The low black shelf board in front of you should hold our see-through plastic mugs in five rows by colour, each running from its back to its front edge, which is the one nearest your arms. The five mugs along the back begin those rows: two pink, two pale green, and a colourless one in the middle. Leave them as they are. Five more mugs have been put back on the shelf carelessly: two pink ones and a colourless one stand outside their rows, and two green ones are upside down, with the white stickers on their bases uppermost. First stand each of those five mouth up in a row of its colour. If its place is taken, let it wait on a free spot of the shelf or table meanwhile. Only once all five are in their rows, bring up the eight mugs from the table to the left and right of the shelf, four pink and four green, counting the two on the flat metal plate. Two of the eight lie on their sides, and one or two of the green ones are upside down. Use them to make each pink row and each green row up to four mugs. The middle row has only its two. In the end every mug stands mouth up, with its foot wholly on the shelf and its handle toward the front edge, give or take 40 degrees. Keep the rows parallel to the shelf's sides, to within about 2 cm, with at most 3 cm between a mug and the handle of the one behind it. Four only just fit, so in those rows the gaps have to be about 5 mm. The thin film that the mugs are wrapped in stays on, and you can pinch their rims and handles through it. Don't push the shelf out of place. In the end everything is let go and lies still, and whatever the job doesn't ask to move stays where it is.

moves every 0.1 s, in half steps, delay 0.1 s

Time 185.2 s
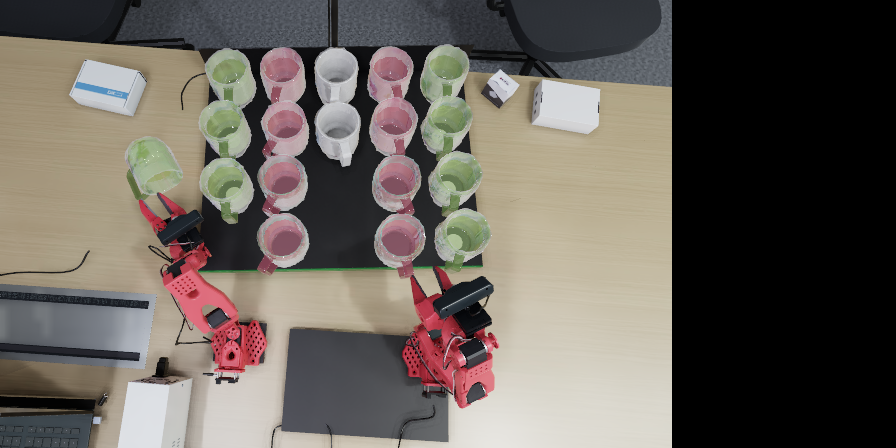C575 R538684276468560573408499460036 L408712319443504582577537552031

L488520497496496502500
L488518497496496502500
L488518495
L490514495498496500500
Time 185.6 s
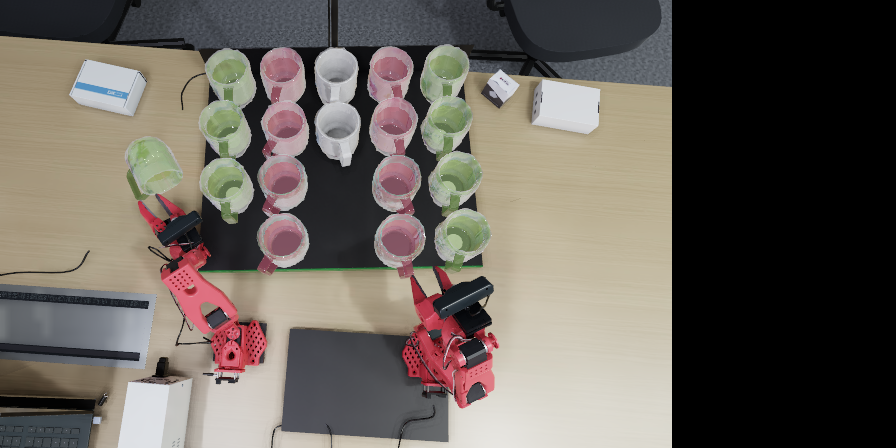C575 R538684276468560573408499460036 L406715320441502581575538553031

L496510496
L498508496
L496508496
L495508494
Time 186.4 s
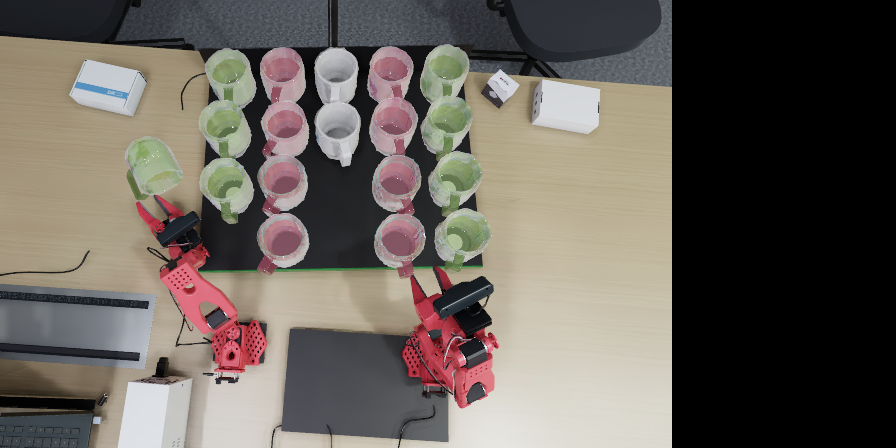C575 R538684276468560573408499460036 L405716319440502580574539554031

hold
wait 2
L489500515
L481500532
L478498540500502502500
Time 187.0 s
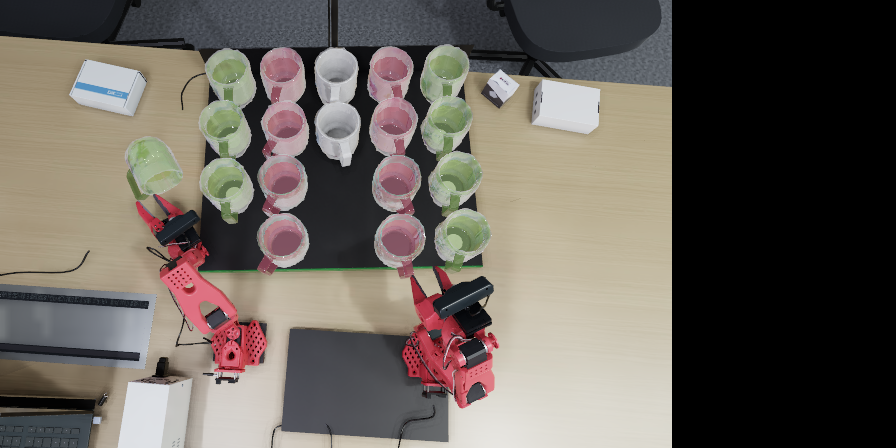C575 R538684276468560573408499460036 L404716321440503580574539554031

L480498542
L480500540
L477500538
L488498525
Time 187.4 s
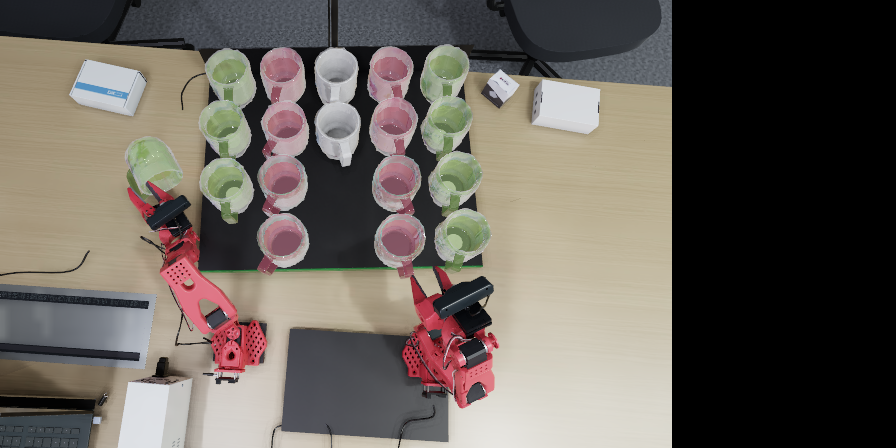C575 R538684276468560573408499460036 L399717328440503580574540554031

L499496510
L493496495500498500469
L483492487500494500469
L487494491500496498481
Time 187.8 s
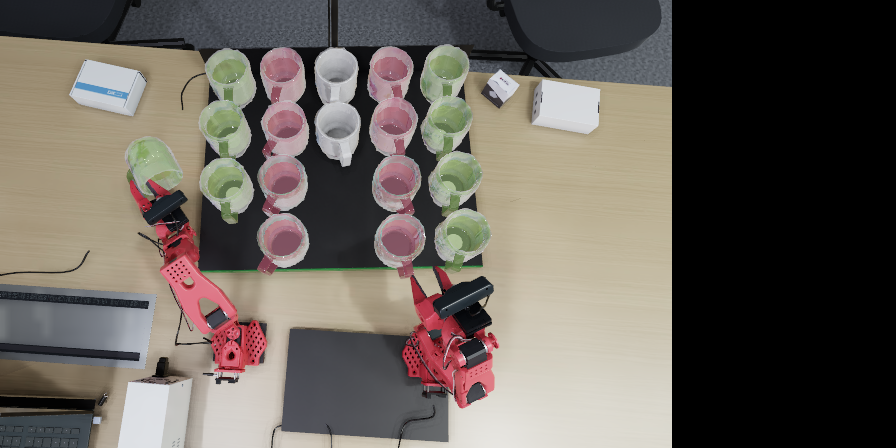C575 R538684276468560573408499460036 L397716330440502580574540555012

L496496498500498498495
L500474496500500500495
L501450494500500500495
L502436496
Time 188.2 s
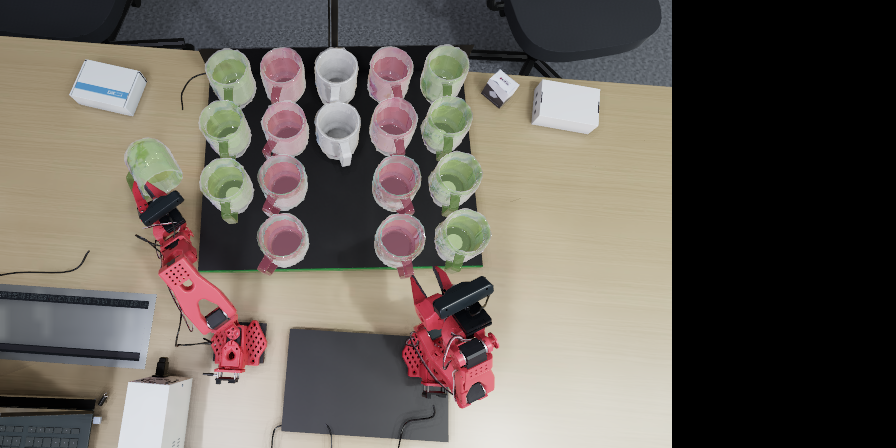C575 R538684276468560573408499460036 L396714328439505579574540555005

L504428498
L502452500
L500474502506500503497
L500488502
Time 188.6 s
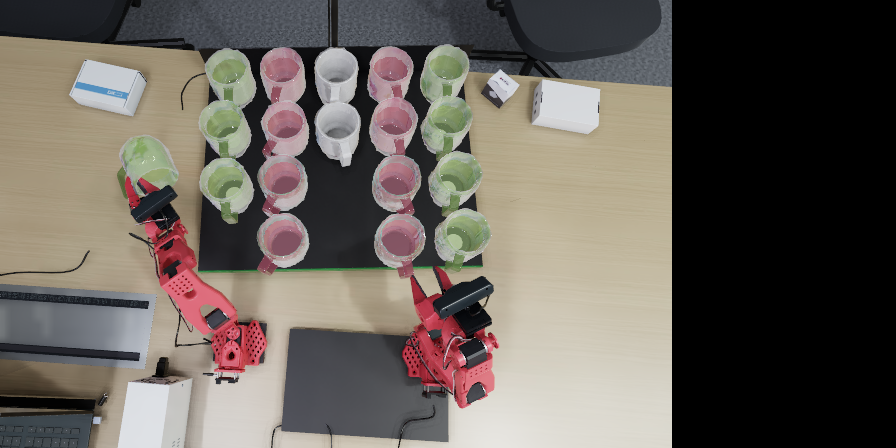C575 R538684276468560573408499460036 L397706327439506579574540554004

L500488502
L500488502
L498486502
L500488502
L500490500
L498492500
L500494500
L500494500
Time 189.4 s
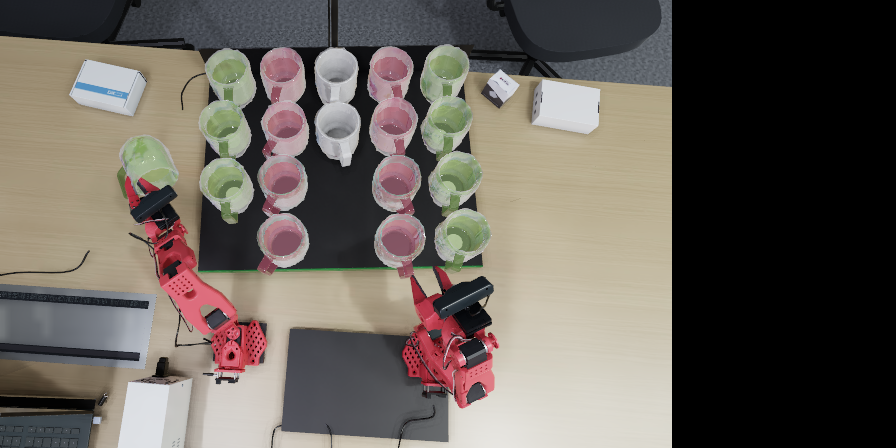C575 R538684276468560573408499460036 L397706327439506579574540554004

L500496500
hold
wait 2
L526470482499504484497
L555440463497506470497
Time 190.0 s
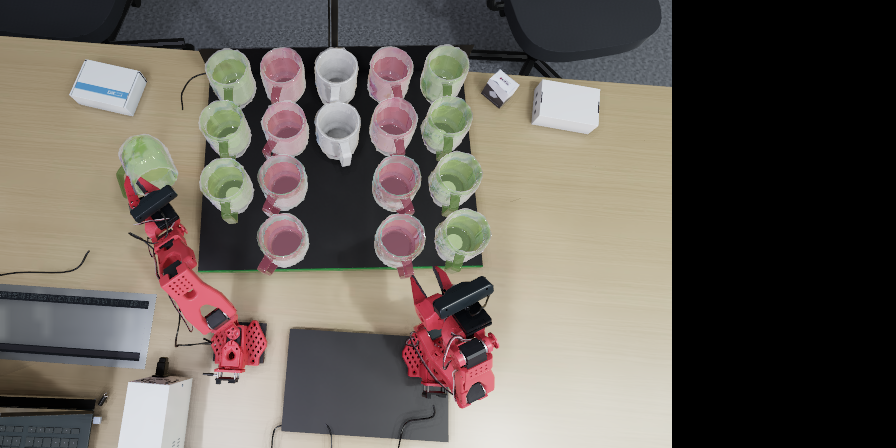C575 R538684276468560573408499460036 L397704327439506579574539554004

L564432450497506464497
L566452450490506461497
L563460444490504461497
L561456442493502463497
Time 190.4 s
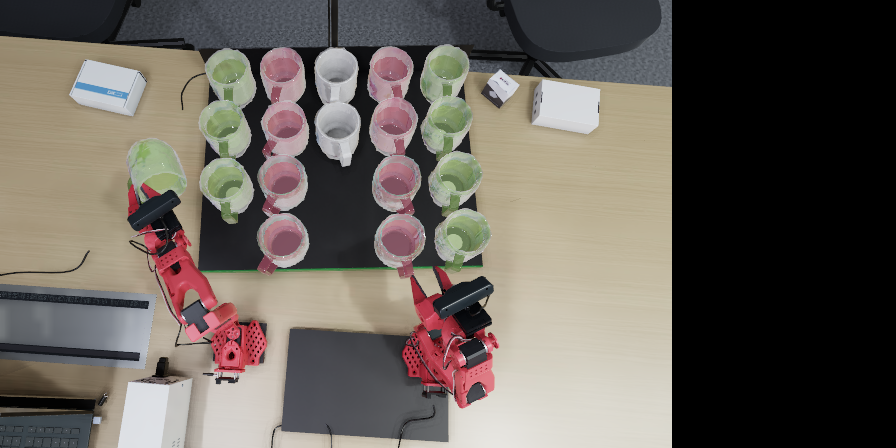C575 R538684276468560573408499460036 L409689316444521580582521553004

L555470447491500465497
L550478453493500468497
L537478465496500476497
L537486461496498476497
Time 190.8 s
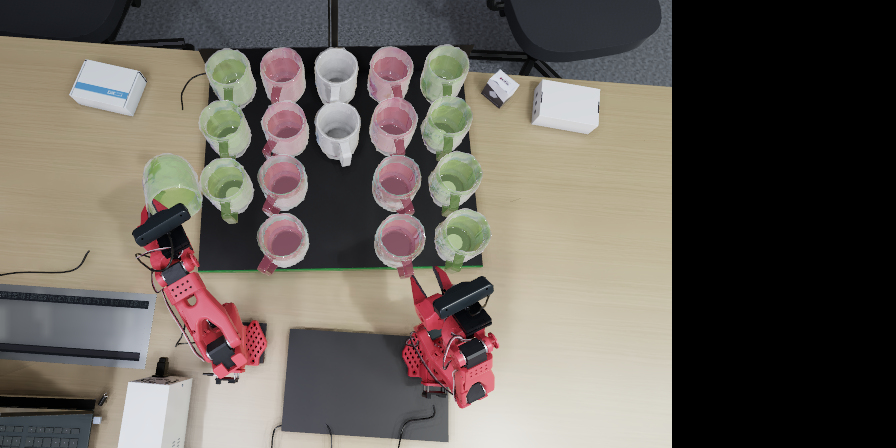C575 R538684276468560573408499460036 L420682305450538578585504553004

L544492452493496470497
L537494463494498476497
L535496461494498478497
L542504448492494473497
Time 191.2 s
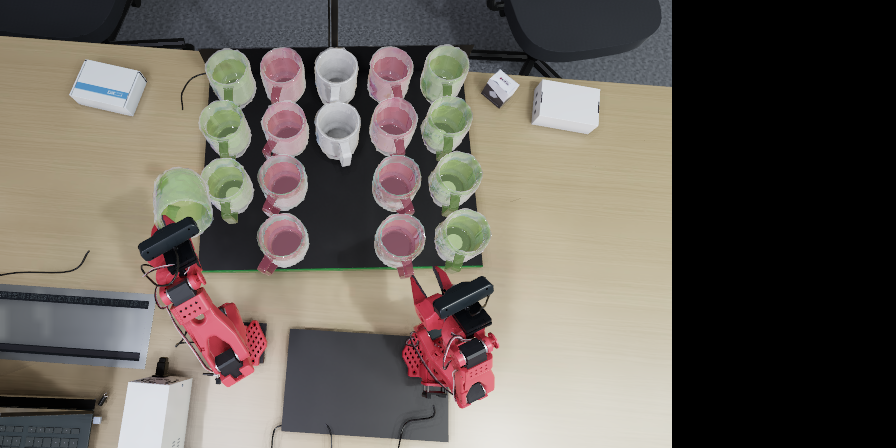C575 R538684276468560573408499460036 L426680298454547575583493555004

L534500459494496478497
L532508459494496478497
L540518448490494473497
L534516455492494479497
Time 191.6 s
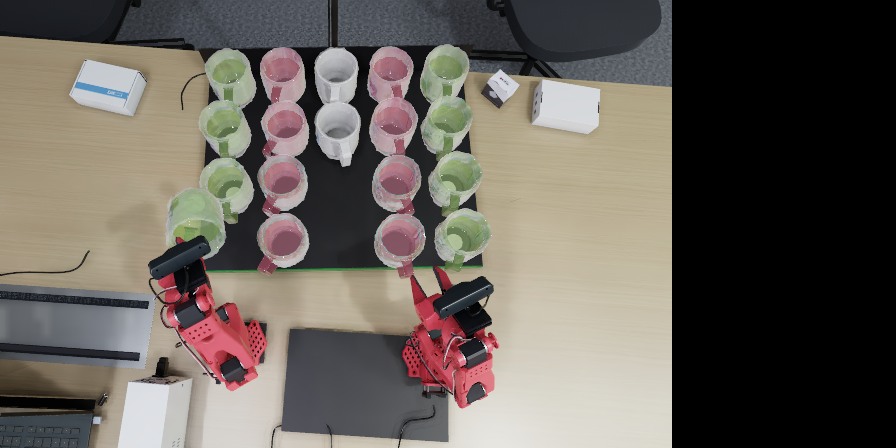C575 R538684276468560573408499460036 L434681286460559570578481560004

L525524466503496490497
L523540466513496493497
L521558470501496488497
L518566476486498483497
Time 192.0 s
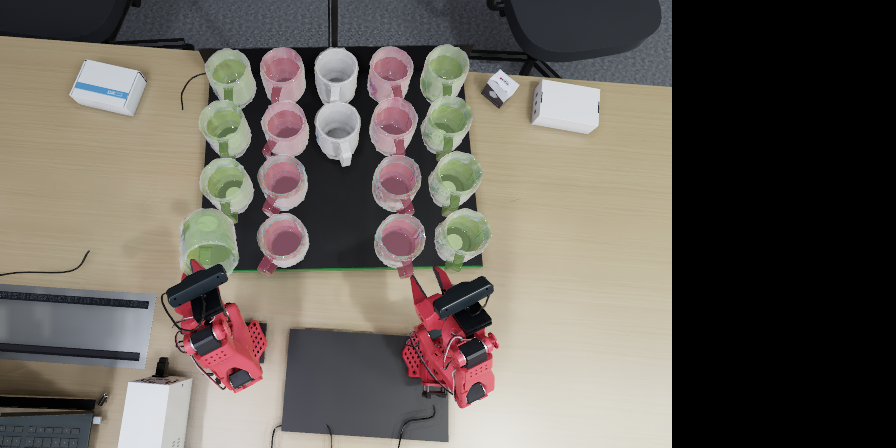C575 R538684276468560573408499460036 L440685278462557573574472561004

L512568481474498478497
L509566485466498477497
L500554504474498482497
L492544521477500486497
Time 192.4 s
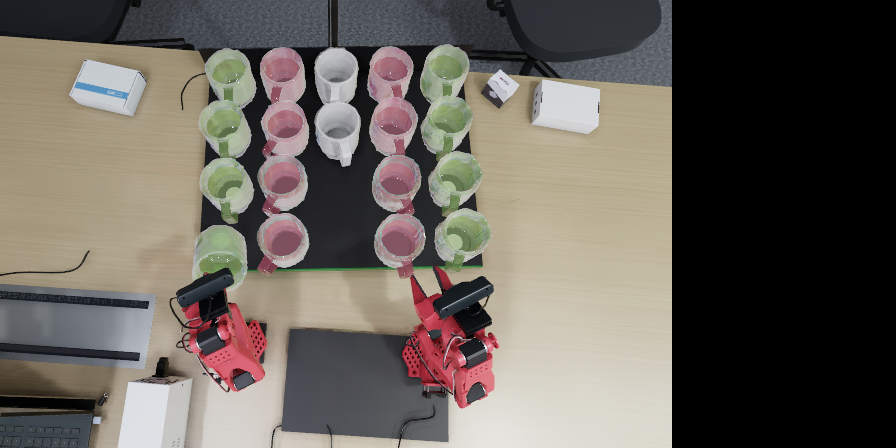C575 R538684276468560573408499460036 L442698275468572561569474567004

L493526517470500485497
L500518504462500481497
L500508502466500483497
L498508502464500483497
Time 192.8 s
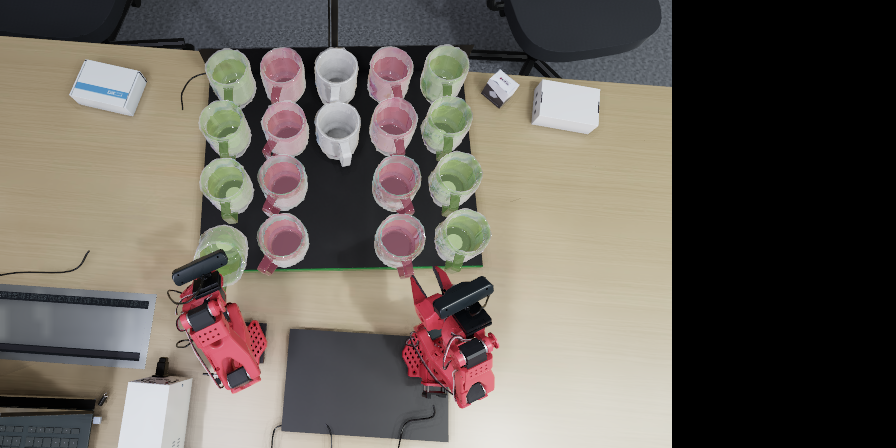C575 R538684276468560573408499460036 L441703278476586546567480572004

L499510506464500481497
L497512506464500481497
L497514508464500481497
L495514512464500481497
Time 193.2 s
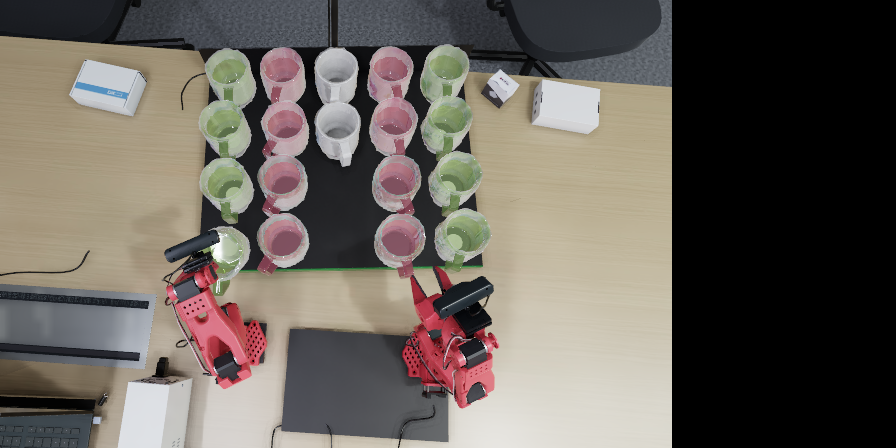C575 R538684276468560573408499460036 L440704279486596526565489575004

L493516513470500485497
L495516510477500488497
L497514508481500492497
L498510504487500493497
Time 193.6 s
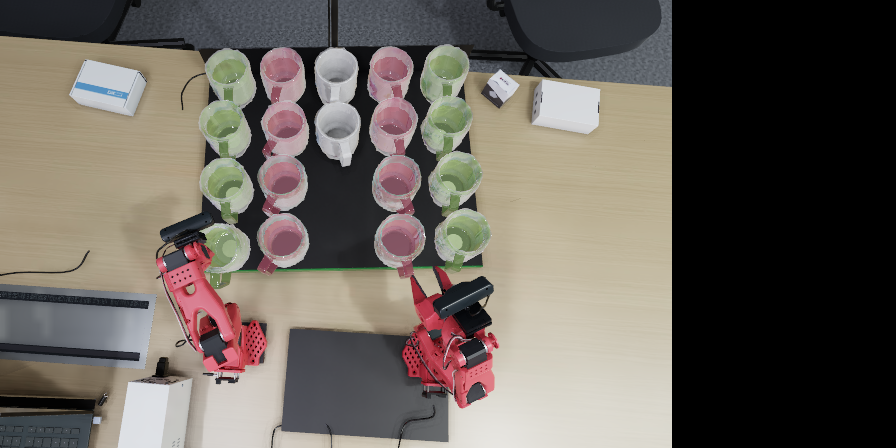C575 R538684276468560573408499460036 L439707281495600507565497576004

L498510502488500495497
L498510504487500493497
L499512506485500491497
L497512506485500493497
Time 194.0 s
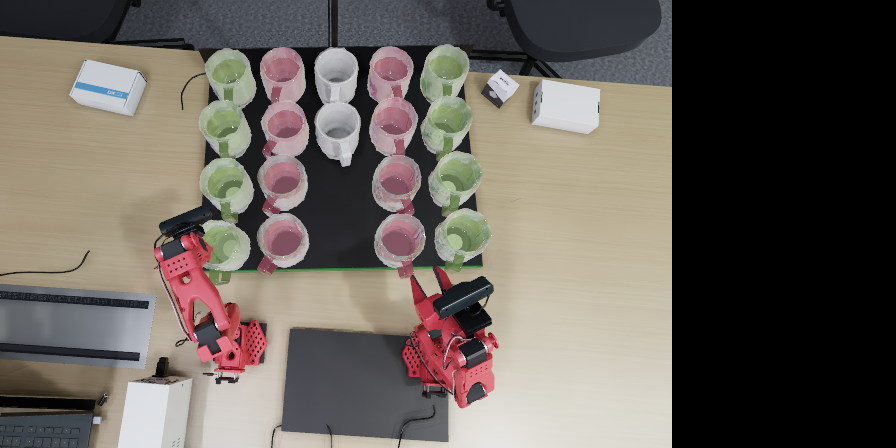C575 R538684276468560573408499460036 L438708283499600500565501576004

L500510500490500495497
L504508496491500495497
L503508494492500497497
L503508494491500495497
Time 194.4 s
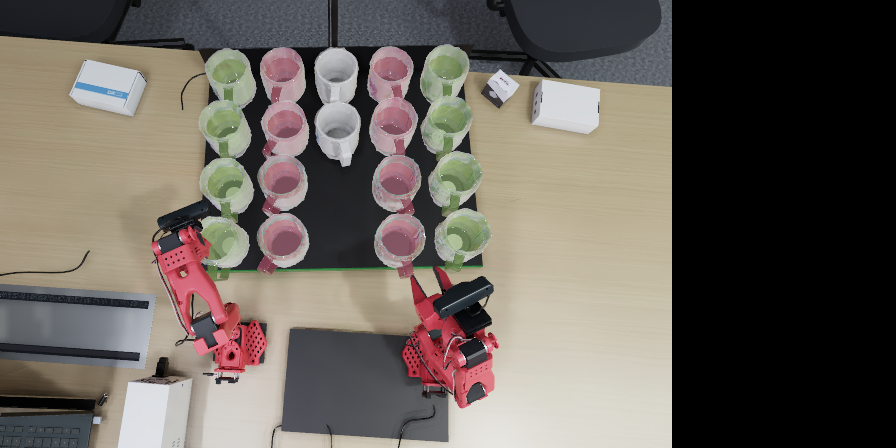C575 R538684276468560573408499460036 L438708285500600499565501576004

L503508494491500495497
L503510494491500495497
L504508496494500497497
L502506496494500497497
L502506496494500497497
